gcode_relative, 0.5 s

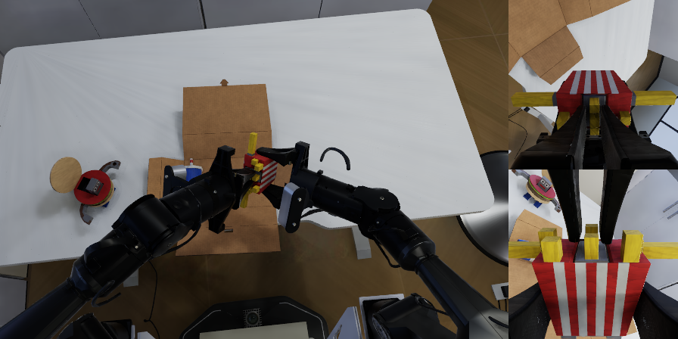R 279 -46 201, 53 80 -29, 69 -20 70, 60. L 250 -15 238, 49 -55 -67, 70 -20 68, 13. Camera 31 -22 854, 36 -2 -93, -7 -100 -1

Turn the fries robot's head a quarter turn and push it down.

T1 G91 G1 X0.9 Y5.5 Z0.5 A6.7 B-2.8 C7.7 S19.9
T2 G91 G1 X24.8 Y7.4 Z8.8 A-7.6 B1.5 C-8.9 S0.0
